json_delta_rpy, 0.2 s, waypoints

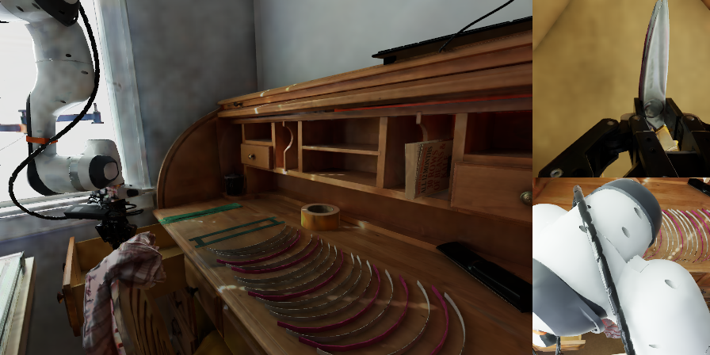R 290 320 -55, 2 1 -100, -61 79 0, 25. Camera 195 -562 316, 60 77 -20, 79 -62 -4

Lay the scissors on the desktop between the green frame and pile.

{"arm": {"position": {"x": -4.7, "y": -21.3, "z": 55.9}, "rotation": {"roll": -0.8, "pitch": 1.3, "yaw": 14.8}, "grip": 0.00}}
